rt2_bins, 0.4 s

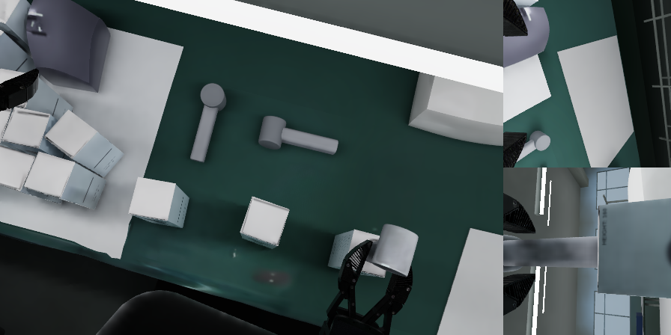R 226 -182 278, 97 -10 21, 10 99 0, 49. L 366 449 334, 75 -29 -60, -36 -93 1, 105. Camera 159 12 964, 20 6 -98, 27 -96 0

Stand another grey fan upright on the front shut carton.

0 121 128 127 128 128 128 102 128 128 128 128 128 128 0
